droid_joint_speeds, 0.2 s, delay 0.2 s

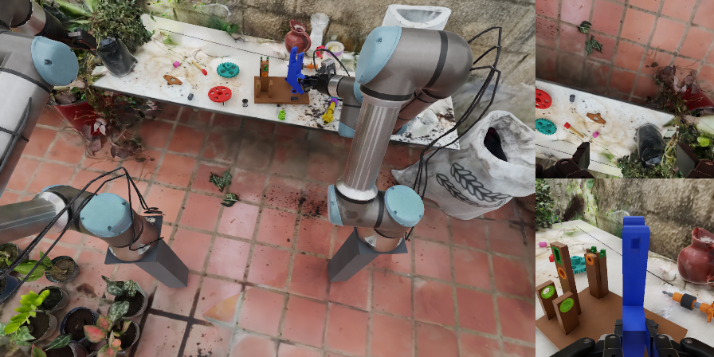R joints 82 -66 135 -211 -52 -203, 581 -194 106, 71 52 -48, 57 -82 -3, 25. L joints 72 -127 111 -104 -82 -16, 377 473 397, 51 -1 -86, -2 100 -2, 88. Camera -341 3 944, 49 -4 -87, -4 -100 2

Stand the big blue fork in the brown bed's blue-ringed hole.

[0.00, 0.00, 0.00, 0.00, 0.00, 0.00, 1.00, 0.00, 0.00, 0.00, 0.00, 0.00, 0.00, 0.00]
